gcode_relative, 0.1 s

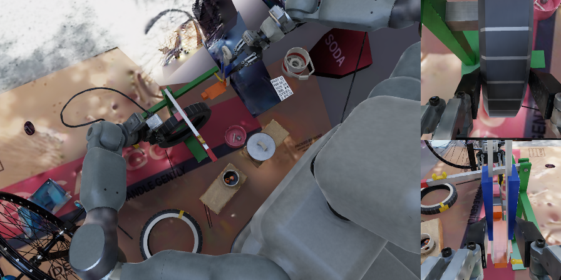R 431 -215 407, 23 85 -47, 97 -26 0, 26. L 495 47 237, -13 -55 -83, -97 23 0, 44. Camera 152 191 1365, 17 -19 -97, -75 -66 0

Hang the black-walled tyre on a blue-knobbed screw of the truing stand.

T1 G91 G1 X0.0 Y0.0 Z0.0 A0.0 B0.0 C0.0 S13.6
T2 G91 G1 X0.0 Y0.6 Z9.8 A0.0 B0.0 C0.0 S19.9
